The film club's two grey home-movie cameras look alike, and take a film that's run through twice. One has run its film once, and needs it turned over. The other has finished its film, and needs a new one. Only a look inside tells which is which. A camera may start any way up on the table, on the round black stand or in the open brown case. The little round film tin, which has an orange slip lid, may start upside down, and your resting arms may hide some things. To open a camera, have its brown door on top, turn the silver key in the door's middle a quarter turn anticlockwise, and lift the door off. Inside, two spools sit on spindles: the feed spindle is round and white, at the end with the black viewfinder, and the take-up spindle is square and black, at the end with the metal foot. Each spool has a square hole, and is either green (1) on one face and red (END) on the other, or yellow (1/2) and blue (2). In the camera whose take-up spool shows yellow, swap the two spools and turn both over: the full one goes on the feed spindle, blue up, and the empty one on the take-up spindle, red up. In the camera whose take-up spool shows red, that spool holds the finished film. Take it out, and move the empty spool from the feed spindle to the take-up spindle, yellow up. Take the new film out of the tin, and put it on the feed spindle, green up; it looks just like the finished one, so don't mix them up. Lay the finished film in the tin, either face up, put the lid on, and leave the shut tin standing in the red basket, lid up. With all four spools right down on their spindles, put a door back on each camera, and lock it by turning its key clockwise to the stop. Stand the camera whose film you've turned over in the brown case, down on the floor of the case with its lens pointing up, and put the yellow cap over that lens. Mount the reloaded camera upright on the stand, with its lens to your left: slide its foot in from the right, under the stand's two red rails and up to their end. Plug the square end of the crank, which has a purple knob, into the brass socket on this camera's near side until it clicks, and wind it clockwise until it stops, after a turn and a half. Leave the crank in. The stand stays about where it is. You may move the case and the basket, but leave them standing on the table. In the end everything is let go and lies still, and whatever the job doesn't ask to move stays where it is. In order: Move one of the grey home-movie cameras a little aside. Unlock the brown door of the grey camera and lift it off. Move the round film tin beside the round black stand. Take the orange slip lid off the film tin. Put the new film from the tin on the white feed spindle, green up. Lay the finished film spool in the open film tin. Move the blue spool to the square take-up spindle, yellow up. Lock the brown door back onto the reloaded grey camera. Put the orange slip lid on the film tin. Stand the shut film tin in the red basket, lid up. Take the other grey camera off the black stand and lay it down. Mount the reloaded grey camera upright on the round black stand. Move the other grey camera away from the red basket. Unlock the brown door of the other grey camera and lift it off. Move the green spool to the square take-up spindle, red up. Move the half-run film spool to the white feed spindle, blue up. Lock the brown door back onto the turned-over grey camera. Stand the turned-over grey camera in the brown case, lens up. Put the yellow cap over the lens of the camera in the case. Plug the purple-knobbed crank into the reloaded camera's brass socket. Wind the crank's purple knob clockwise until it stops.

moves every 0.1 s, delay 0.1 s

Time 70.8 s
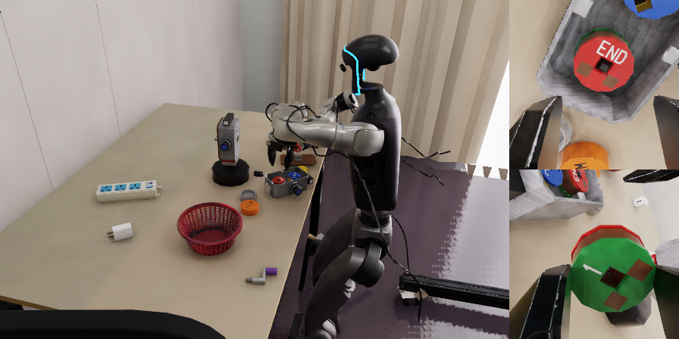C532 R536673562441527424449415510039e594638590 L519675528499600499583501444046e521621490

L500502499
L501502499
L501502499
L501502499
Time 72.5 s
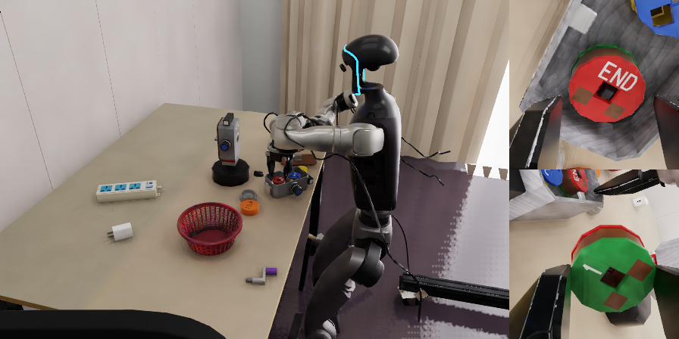C532 R536673562441527424449415510039e594638590 L518684528500600499584500446046e521628490

L500509500
L499509500
L499507500
L498504500
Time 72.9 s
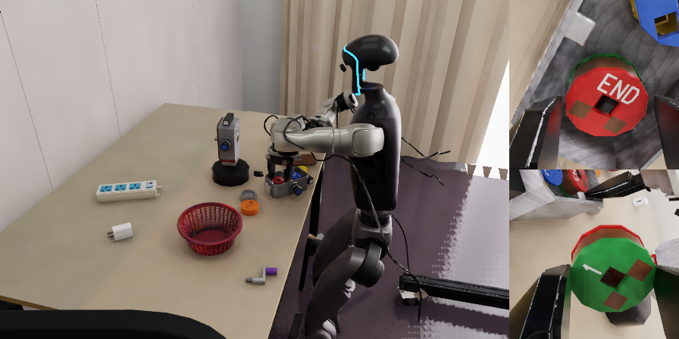C532 R536673562441527424449415510039e594638590 L519687528500600499584500446046e521629490

L498501500
hold
hold
L499500500499500502460
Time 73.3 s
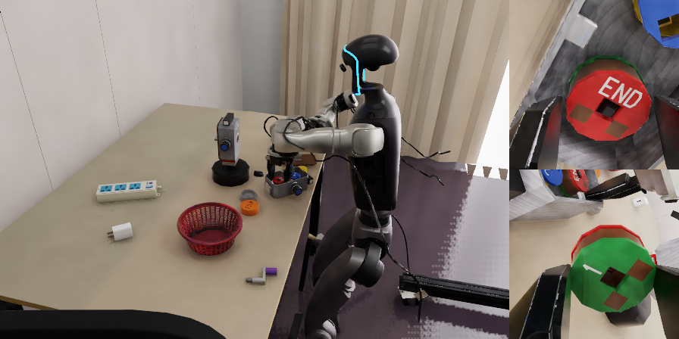C532 R536673562441527424449415510039e594638590 L519687528499600499584500446046e521630491

L499500500499500502460
L500500500500500501462
L500500500500501501462
L499500500500500501462
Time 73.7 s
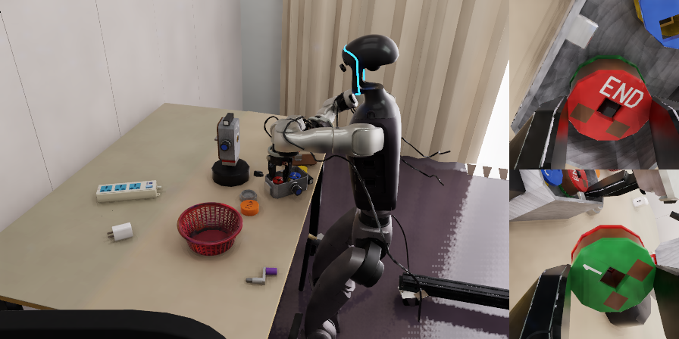C532 R536673562441527424449415510039e594638590 L519687528498600498584500446039e521630491

hold
hold
L500492500
L500484500
L500475500
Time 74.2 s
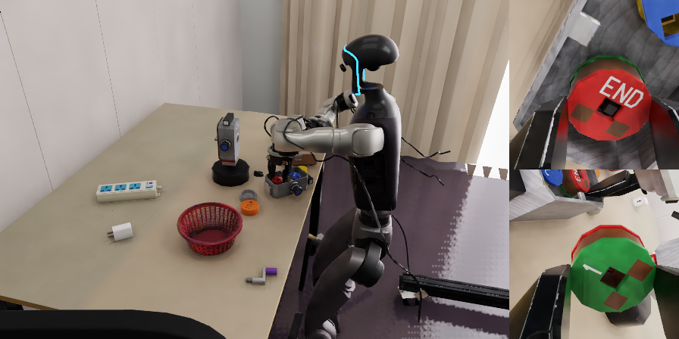C532 R536673562441527424449415510039e594638590 L518686528497600498584501446039e521629491

L499471499
L488474493495501501490
L478478488490502503490
L475485486489502504490
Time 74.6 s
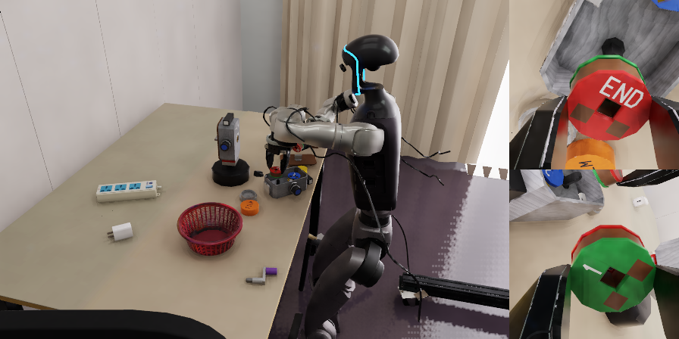C532 R536673562441527424449415510039e594638590 L514676527493600494583502444039e521621491

L470495484489501506490
L467503482488502506490
L468505484489501506490
L473508487490501506490
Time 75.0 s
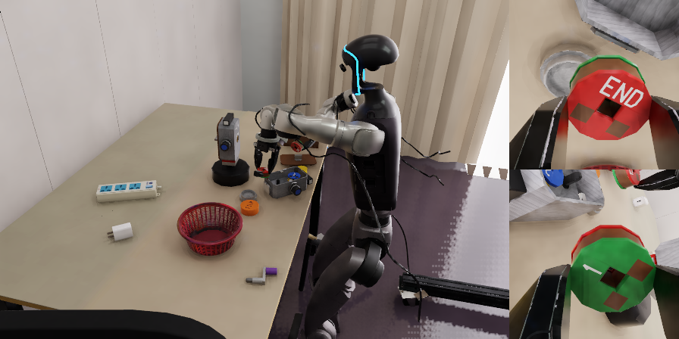C532 R536673562441527424449415510039e594638590 L504676521486597481581500442039e522618492

L479511489492501505490
L482513490493501504490
L485511491494500503490
L487508494496500503490
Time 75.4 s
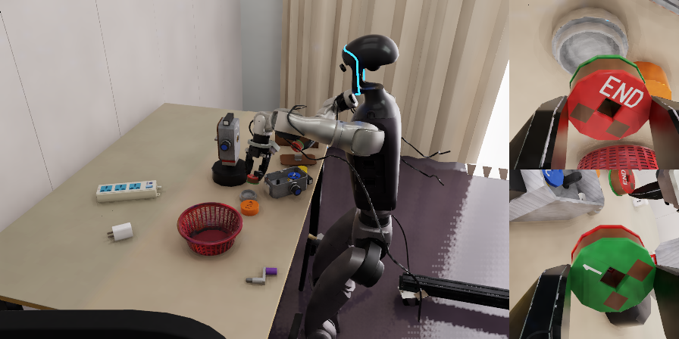C532 R536673562441527424449415510039e594638590 L498680519481594473580499440039e522620494

L489507494497500502490
L491506495497500502490
L494504496
L497504498
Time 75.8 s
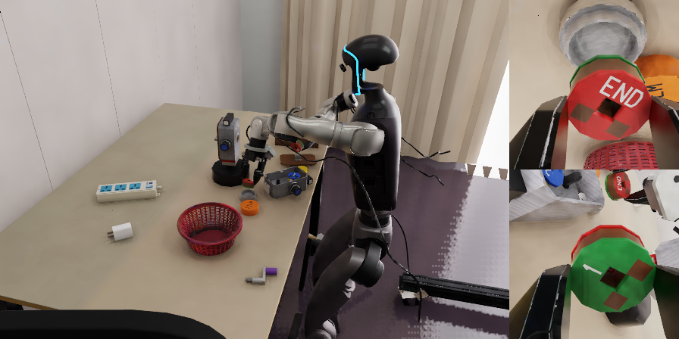C532 R536673562441527424449415510039e594638590 L495682518478593471580500440039e522622495

L498506498
L498508498
L498506498
L499503498
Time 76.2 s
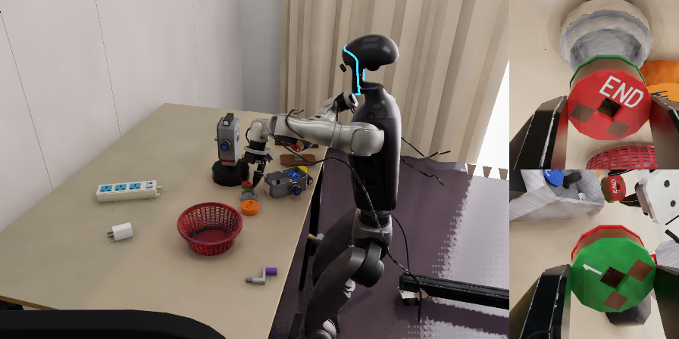C532 R536673562441527424449415510039e594638590 L495684517478593470580499440039e522624495

hold
hold
L499500498
L499500498
hold
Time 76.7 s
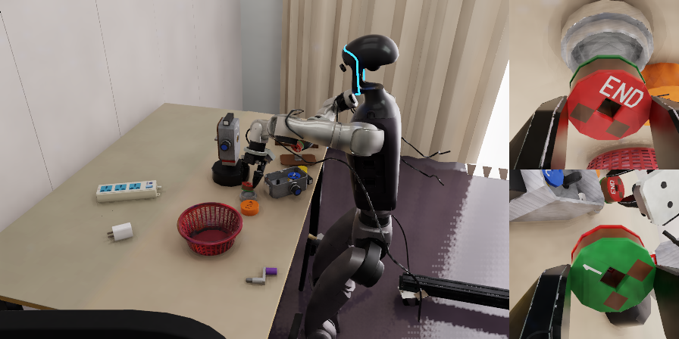C532 R536673562441527424449415510039e594638590 L494684517478593470580500440039e522624495

hold
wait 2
L502503501500498500490
L503506501500496500490
L503506502500495500490
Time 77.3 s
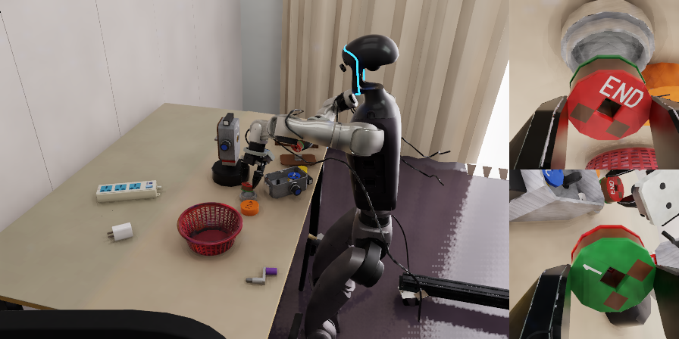C532 R536673562441527424449415510039e594638590 L495685517478593469581499441039e522625496

L502505502501497500490
L502506503
L503504504
L504501507
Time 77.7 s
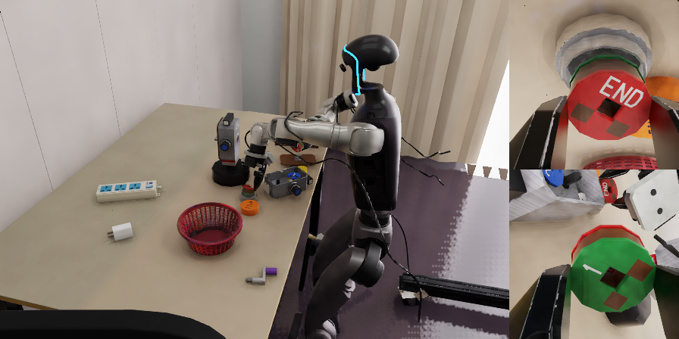C532 R536673562441527424449415510039e594638590 L495687518479593469582499443039e522626497

L503499506
L503501504
L502503503
L502503503505499497490
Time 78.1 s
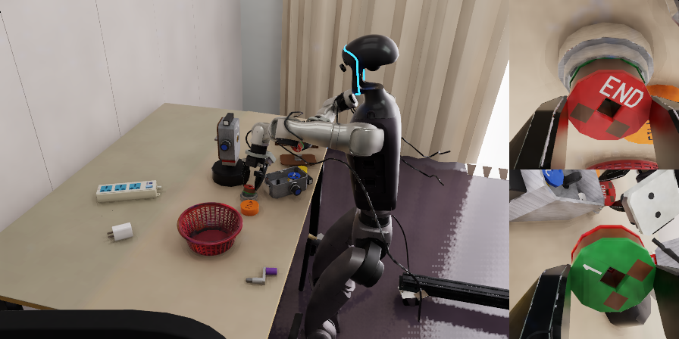C532 R536673562441527424449415510039e594638590 L496688519479593469582500443039e522627497

L502503502509499494490
L502502502512500492490
L503502504514501491490
L503502505515501490490
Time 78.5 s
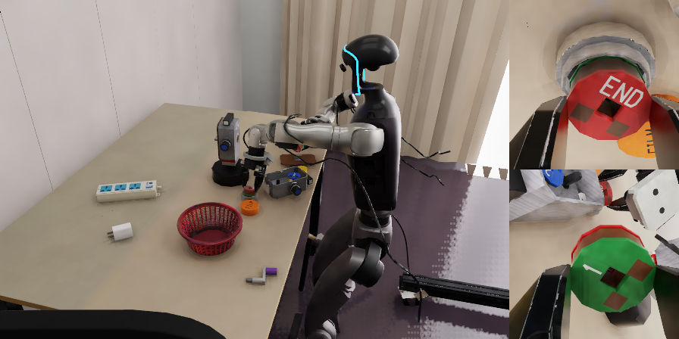C532 R536673562441527424449415510039e594638590 L496689518486597479583500444039e521627493

L503503504515501490490
L502504505515502490490
L501505505515502490490
L503505504510501493490
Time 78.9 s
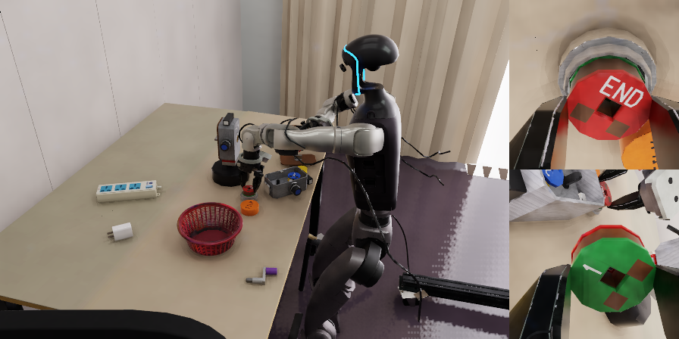C532 R536673562441527424449415510039e594638590 L496690518497600495583499444039e520628487

L502500505506500497490
L502499505503501499490
L502499504
L502499504
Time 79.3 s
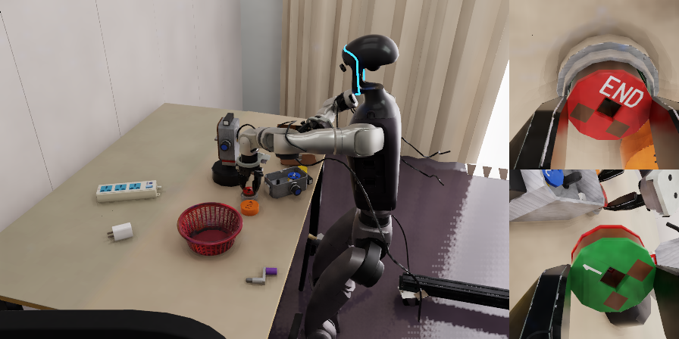C532 R536673562441527424449415510039e594638590 L496690519499600499583500444039e520629485

L502499503
L502499503
L501500502
hold
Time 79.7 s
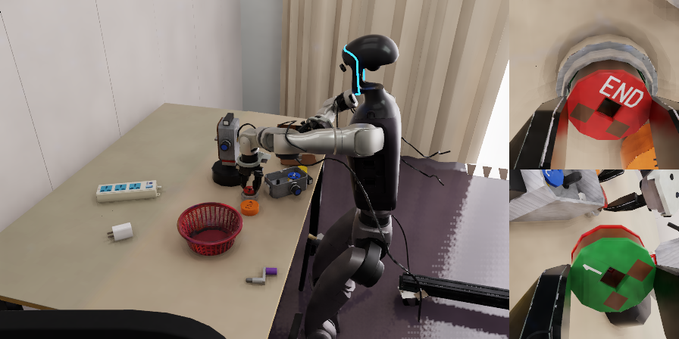C532 R536673562441527424449415510039e594638590 L496690519500600500583500444039e520629485

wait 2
L500500500500500500522
L500500500500500500522
L500500500500500500519
hold
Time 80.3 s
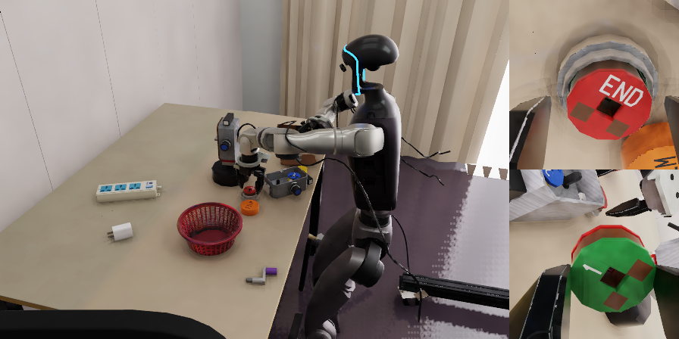C532 R536673562441527424449415510039e594638590 L496690519500600500583500444059e520629485

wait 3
L500496500
L500493500
L510478504500503500500
L519464508500507500500
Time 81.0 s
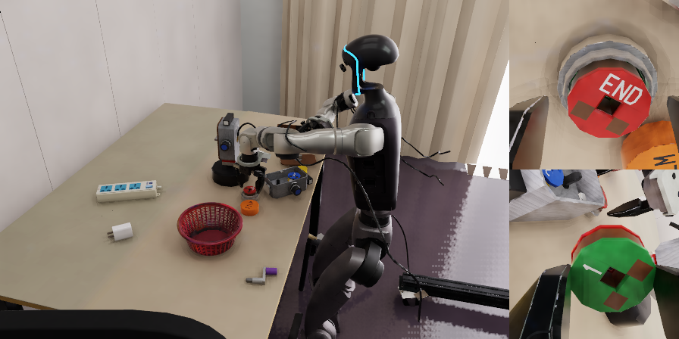C532 R536673562441527424449415510039e594638590 L496688520499600501582501443059e520627484

L530465512499511499500
L535475514499513499500
L537481515499514499500
L526486510500510500500
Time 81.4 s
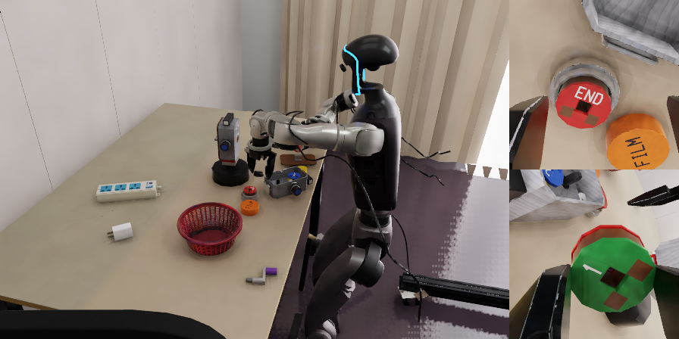C532 R536673562441527424449415510039e594638590 L507677524500600500573500431059e521621484

L527490511500510500500
L532492513499512500500
L535492516499514500500
L527494512500510500500
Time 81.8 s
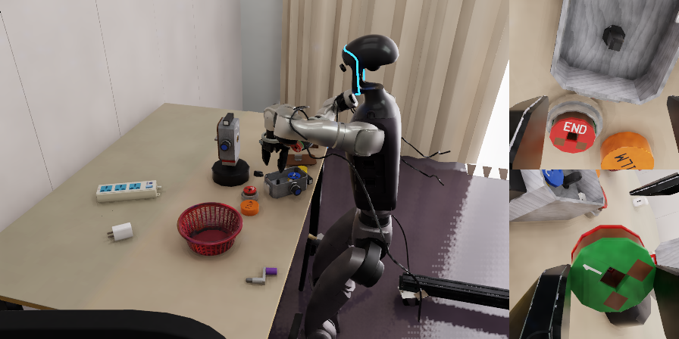C532 R536673562441527424449415510039e594638590 L518674529500600499562499421059e521618487

L522499509500508500500
L519502508500507500500
L518503509500508500500
L514502507501506501500
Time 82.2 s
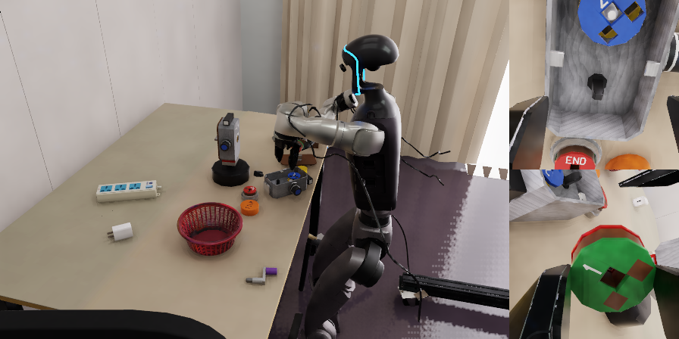C532 R536673562441527424449415510039e594638590 L524675531501600499555498416059e522618491

L511501506501505501500
L509501505500504501500
L508501505500503500500
L508501504500503500500
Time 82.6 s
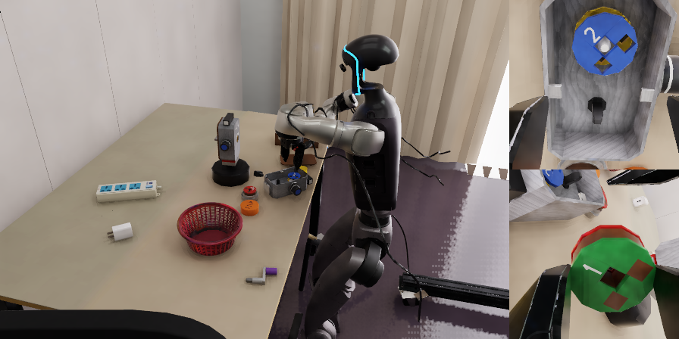C532 R536673562441527424449415510039e594638590 L529676533501600498549498413059e522618493

L507500504501503501500
L508501504501503501500
L505500503
L503500501
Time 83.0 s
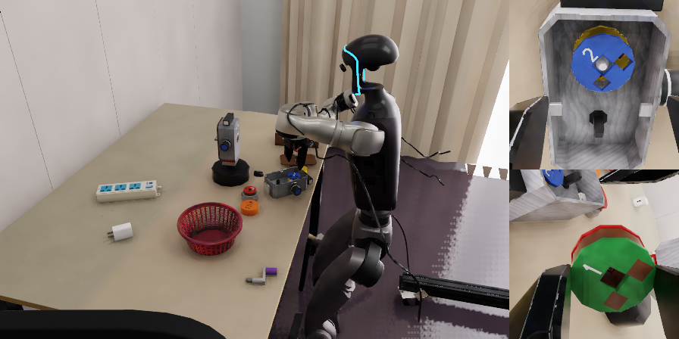C532 R536673562441527424449415510039e594638590 L531676534500600499547499412059e522619495

L501499500
hold
hold
hold
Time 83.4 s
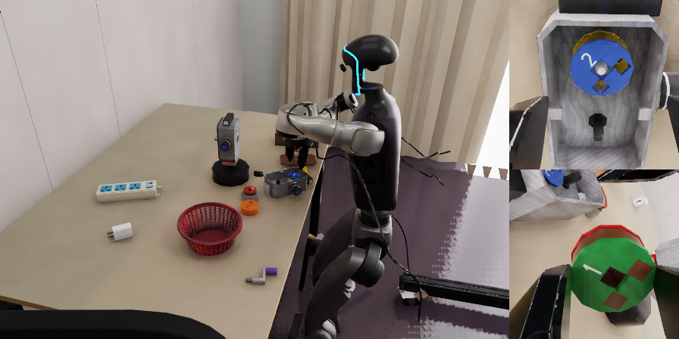C532 R536673562441527424449415510039e594638590 L532676534500600499547499412059e522619495

L498507500500506500486
L496514499500511500486
L496519499499514500492
L496517500499512501500
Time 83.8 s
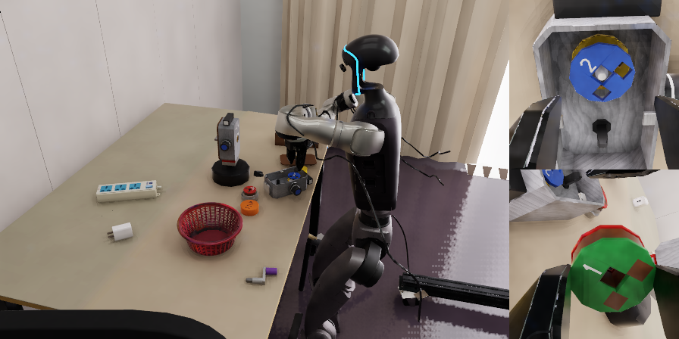C532 R536673562441527424449415510039e594638590 L531679534501600499538499408046e522620495

L498512500500508501500
L500510500500505500500
L500510500
L501509500
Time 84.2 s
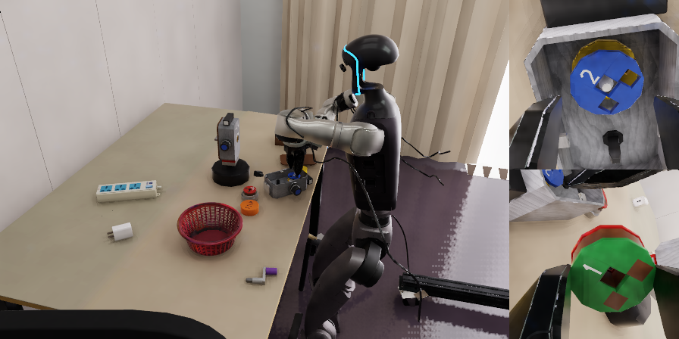C532 R536673562441527424449415510039e594638590 L531683534501600499532499405046e522622495

L500508500
L500509500
L500510499
L500510499
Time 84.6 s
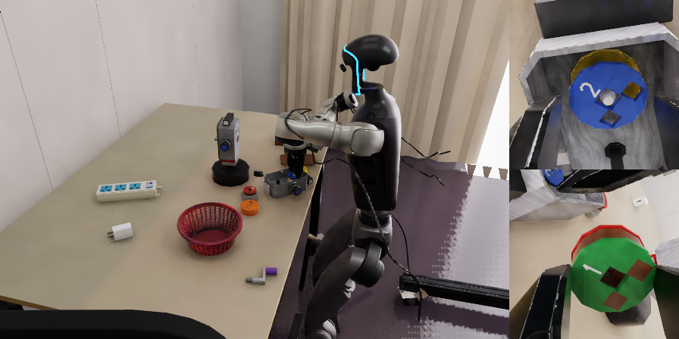C532 R536673562441527424449415510039e594638590 L531686535501600499531499405046e522624495

L500506499
L500504500
L499502500
L499502500
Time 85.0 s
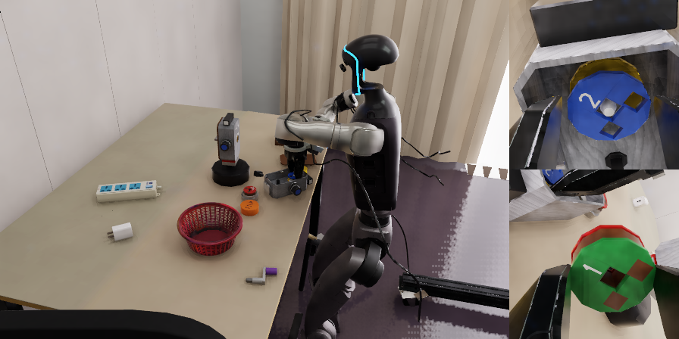C532 R536673562441527424449415510039e594638590 L531687535501600499531499405046e522625496

L500502499
L500502499
hold
hold
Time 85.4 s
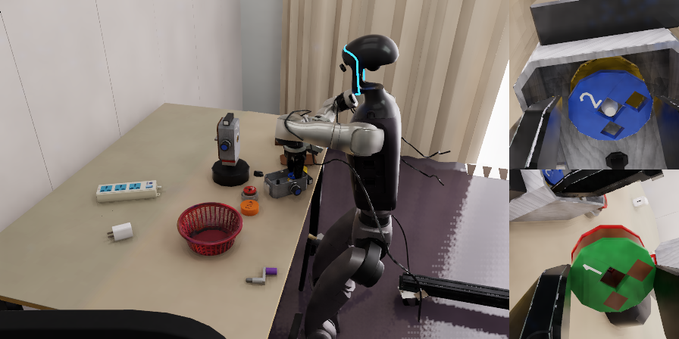C532 R536673562441527424449415510039e594638590 L531687535501600499531499405046e522625496

hold
hold
L500500500500501500460
L500500500500501500460
L500500500500500500462
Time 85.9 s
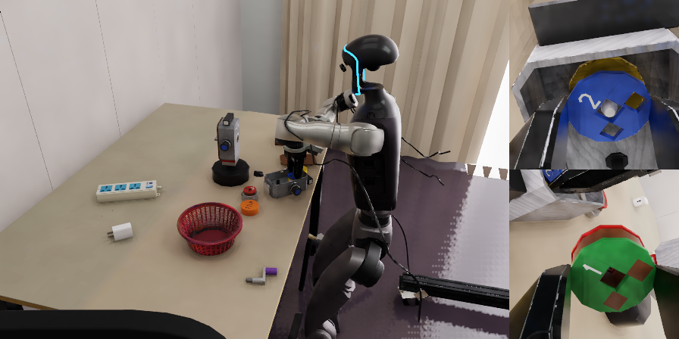C532 R536673562441527424449415510039e594638590 L531687535501600499531499405039e522625496

L500500500500500500462
L500500500500500500463
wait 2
R487496495506494500490 L500489500
R475493490512489500490 L500479500
R470492482516487498490 L496473495
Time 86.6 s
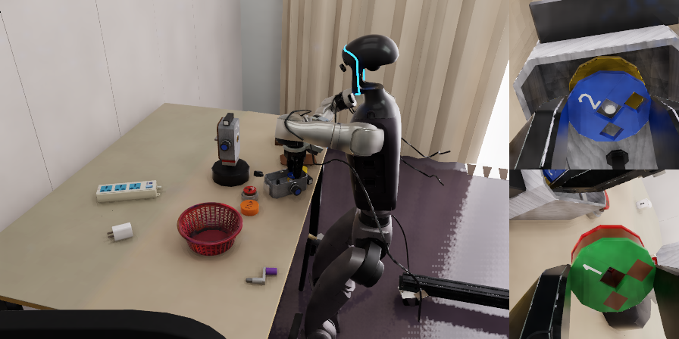C532 R531671561446531422450413500039e590637590 L531684535500600499531499405038e522623494

R474497477518487495490 L491474489501498499490
R481499476516490494490 L484481479501497498490
R487500476514491495490 L479488474502497497490
R492501479513493495490 L477493472502498497490
